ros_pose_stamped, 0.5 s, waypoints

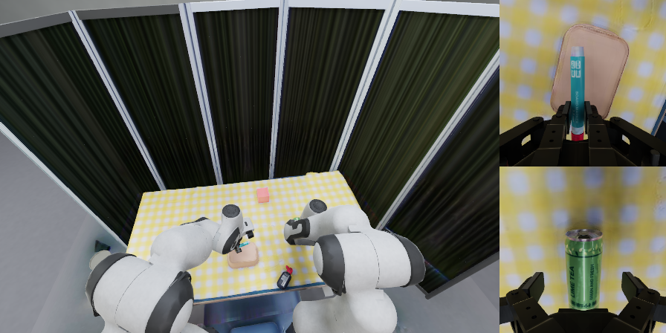R 430 -293 99, 16 -1 -99, 2 100 0, 85. L 368 62 123, 1 2 -100, -96 -29 -1, 15. Camera -71 -7 1138, 70 -2 -72, -7 -100 -3
right_pose: {position: {x: 0.4297, y: -0.2926, z: 0.0987}, orientation: {x: 0.012, y: 0.997, z: -0.002, w: 0.082}}
right_gripper: {position: 0.0849}
left_pose: {position: {x: 0.3676, y: 0.0623, z: 0.1232}, orientation: {x: -0.804, y: 0.594, z: 0.004, w: 0.010}}
left_gripper: {position: 0.0149}

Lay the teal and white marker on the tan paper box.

right_pose: {position: {x: 0.4292, y: -0.2930, z: 0.0984}, orientation: {x: 0.012, y: 0.996, z: -0.003, w: 0.085}}
right_gripper: {position: 0.0850}
left_pose: {position: {x: 0.3617, y: 0.0326, z: 0.0992}, orientation: {x: -0.732, y: 0.682, z: 0.001, w: 0.001}}
left_gripper: {position: 0.0023}
